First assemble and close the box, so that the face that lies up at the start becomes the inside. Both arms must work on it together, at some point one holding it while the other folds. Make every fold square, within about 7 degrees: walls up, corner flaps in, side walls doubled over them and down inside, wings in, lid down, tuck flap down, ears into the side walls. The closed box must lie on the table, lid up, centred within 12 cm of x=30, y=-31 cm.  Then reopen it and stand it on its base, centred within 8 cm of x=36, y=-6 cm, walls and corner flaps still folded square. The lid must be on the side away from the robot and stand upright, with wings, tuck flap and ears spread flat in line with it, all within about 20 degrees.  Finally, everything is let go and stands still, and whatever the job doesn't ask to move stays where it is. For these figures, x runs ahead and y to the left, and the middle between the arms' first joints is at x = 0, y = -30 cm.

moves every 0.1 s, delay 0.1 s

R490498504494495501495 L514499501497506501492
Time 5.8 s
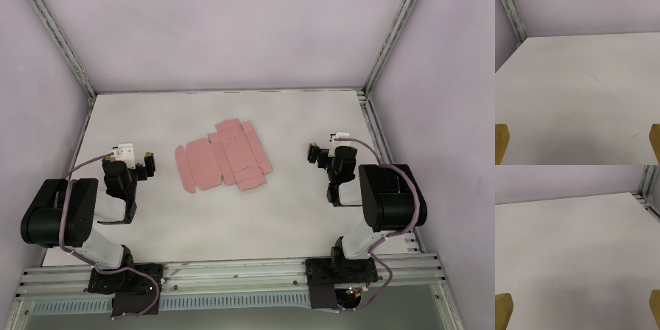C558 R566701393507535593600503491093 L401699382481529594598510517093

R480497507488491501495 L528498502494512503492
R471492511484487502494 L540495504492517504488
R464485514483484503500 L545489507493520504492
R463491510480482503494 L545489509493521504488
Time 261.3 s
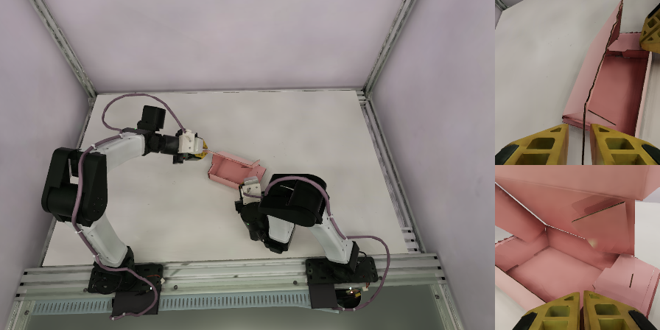C558 R494710363478517596597498523000 L464692379584552518497537407012

R494492495502493502500 L501488501501501495500
R496493495501494502500 L502489500501501496500
R497493496501495502500 L502491500501501498512
R497493498501497502500 L501493500502501499512
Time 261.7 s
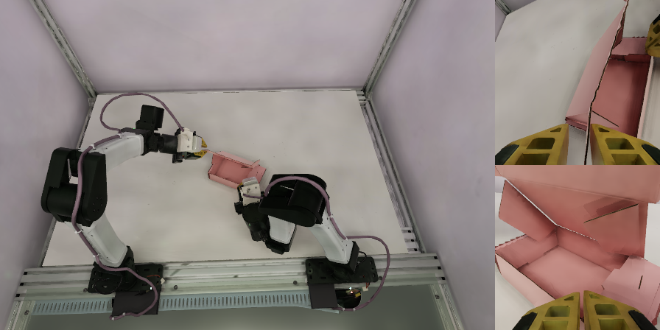C558 R493710362473517595596498528000 L464691380585549518498537407015

R497493499 L501495501501500499506
R498493500 L500497501
R499494500 L500498501
R500496500
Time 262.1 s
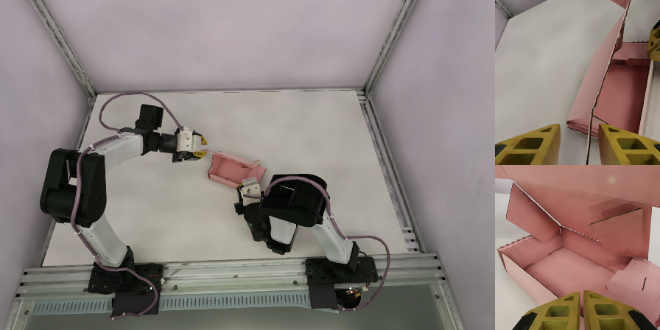C558 R492709362471516594595499530000 L464689380586548518498538407024

L504498500502505501500
L507497498503511502500
L511497496503515503500
L513505491500518503500
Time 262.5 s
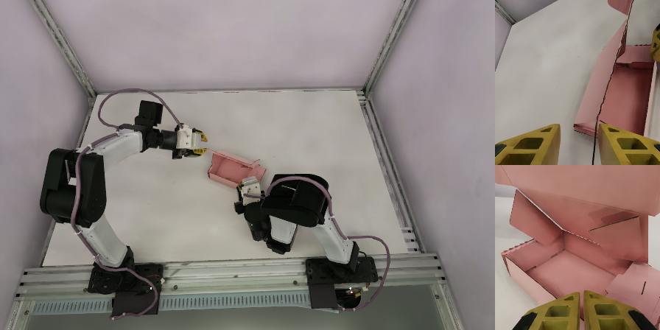C558 R492708362470515594595500530000 L465685381587547518495543410024

L513516485497519505500
L514520481495521505500
L512519481494516504500
L508518482494511503500
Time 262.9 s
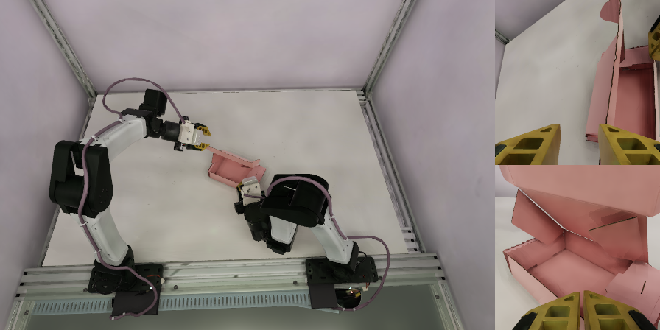C558 R492708362470515594595500530000 L467683383587548507481548415024

L504518483493507503493
L504517487493505502493
L505516489493504502495
L505515490493504502500
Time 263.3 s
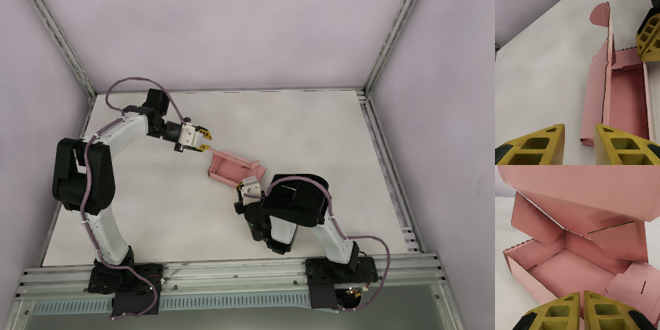C558 R492708362470515594595500530000 L468684381587549503476548415017

L504513492494503502500
L502509495496502501500
L501504498498501500493
L500500500500500500493
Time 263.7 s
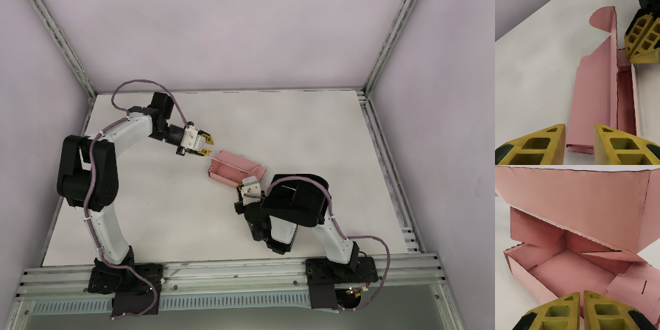C558 R492708362470515594595500530000 L469687378586551498473543414015

hold
hold
hold
hold
L500499500500500500490
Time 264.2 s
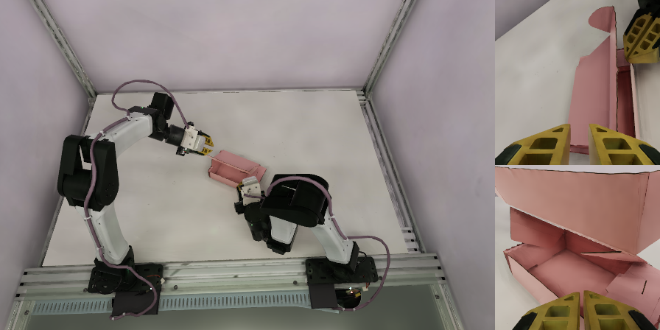C558 R492708362470515594595500530000 L469687378586551497472542414010

L500499500500500500490
hold
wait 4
L500500494501497503500
L499501489502494505500
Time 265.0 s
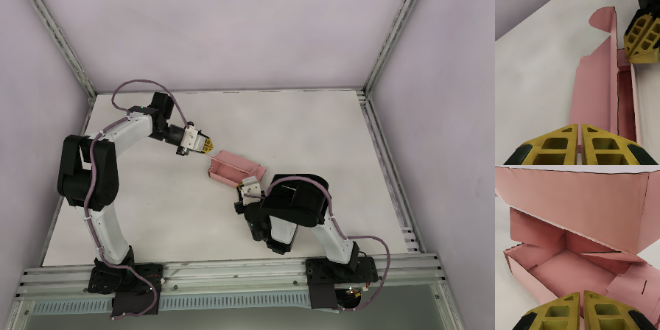C558 R492708362470515594595500530000 L469687378586550497472543414000

L498501489502494505500
L497499492504489505500
L497498497505484504500
L496500498504486504500
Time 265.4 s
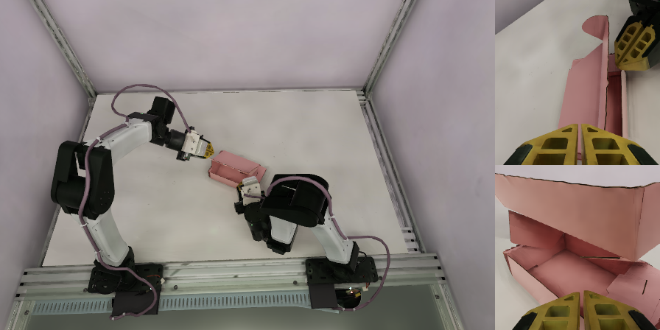C558 R492708362470515594595500530000 L470688373585553500475540412000

L497498503504485503500
L497497507505483502500
L497501503504484502500
L498498503505483502500
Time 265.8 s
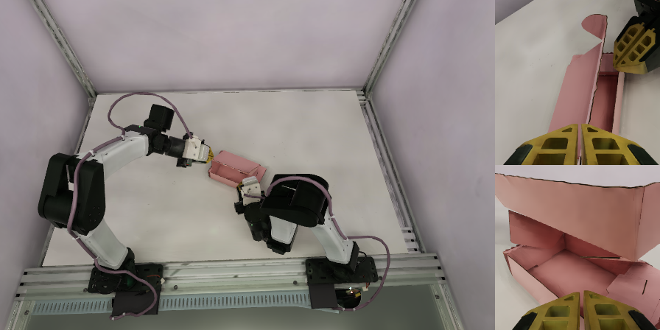C558 R492708362470515594595500530000 L470688370583554509484539409000

L499495505505482501500
L497496506505483501500
L497495509506486501500
L496496512506489501500
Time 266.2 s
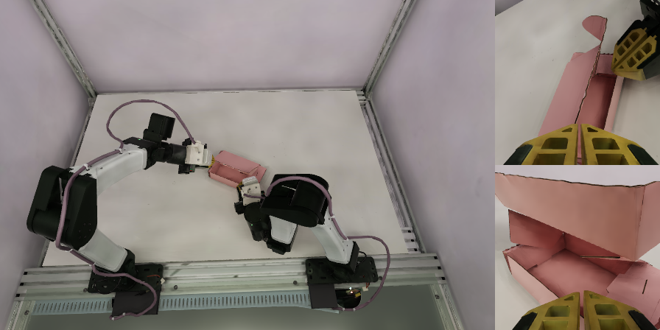C558 R492708362471515594595500530000 L471688367581555517494538408000

L495497511506492501500
L495497509505494501500
L495497508505494501500
L496497507505496501500
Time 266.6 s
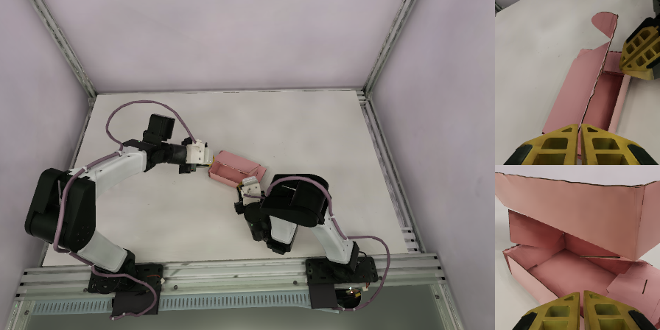C558 R492708362471515594595500530000 L470688369580556522498539408000

L497496506504497500500
L499497504503498500500
L499499502
hold
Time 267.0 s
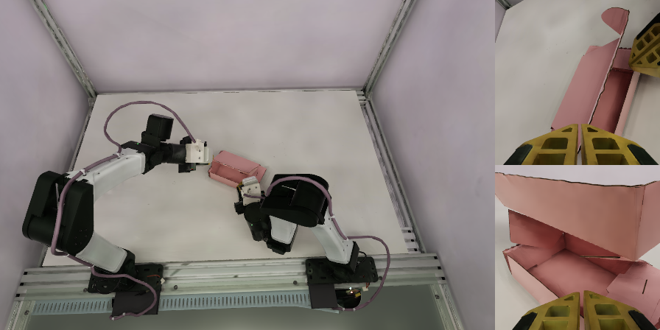C558 R492708362471515594595500530000 L469687370579555527501542409000

hold
hold
hold
L500500499499507504514
L500500498498513508512
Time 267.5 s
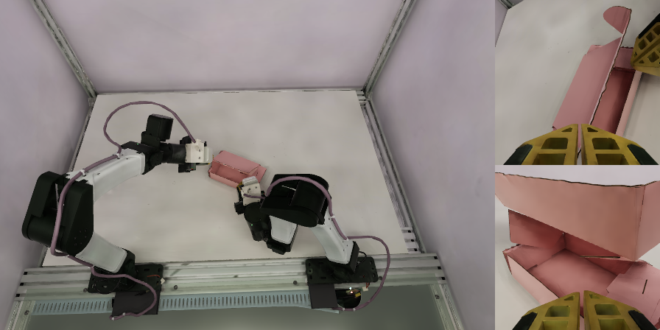C558 R492708362471515594595500530000 L469687370579555527501543410001

L500500498498518511521
L500504495496521513512
L498511489493523514519
L496513486491524515513
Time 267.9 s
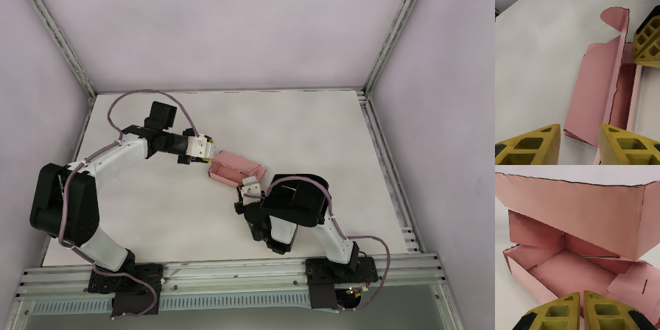C558 R492708362471515594595500530000 L470684373576562519484546412027

L499518486491518511506
L501524486491512507500
L502528486492507505500
L504526491493505504500
